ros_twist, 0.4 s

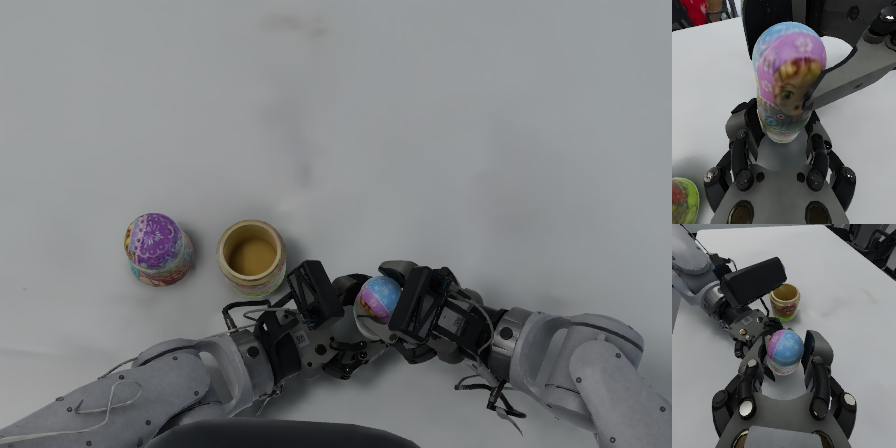R 420 -46 112, 32 88 -34, 94 -32 6, 51. L 419 -56 42, 49 -85 -21, -86 -51 8, 58. Camera 128 -29 1240, 31 3 -95, 9 -100 0

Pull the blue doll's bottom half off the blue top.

right_twist: {linear: {x: -0.003, y: -0.006, z: 0.028}, angular: {x: 0.00, y: 0.00, z: 0.00}}
right_gripper: {position: 0.030}
left_twist: {linear: {x: 0.001, y: -0.001, z: -0.010}, angular: {x: 0.01, y: 0.00, z: 0.00}}
left_gripper: {position: 0.040}
